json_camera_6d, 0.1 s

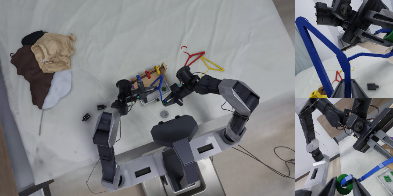R 94 24 1020, -76 52 40, -15 -73 66, 23. L 39 -52 1067, 90 -30 32, 21 94 28, 9. Camera 1302, 0 -15 -99
{"right": {"position": [0.094, 0.024, 1.020], "rotation": [-0.637, -0.440, -0.633, -0.150, -0.735, 0.662], "gripper": 0.023}, "left": {"position": [0.039, -0.052, 1.067], "rotation": [0.385, 0.182, -0.905, 0.215, 0.936, 0.279], "gripper": 0.009}}

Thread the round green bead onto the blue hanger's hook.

{"right": {"position": [0.094, 0.024, 1.019], "rotation": [-0.637, -0.440, -0.633, -0.151, -0.734, 0.663], "gripper": 0.000}, "left": {"position": [0.037, -0.038, 1.085], "rotation": [0.345, -0.038, -0.938, 0.289, 0.955, 0.067], "gripper": 0.000}}
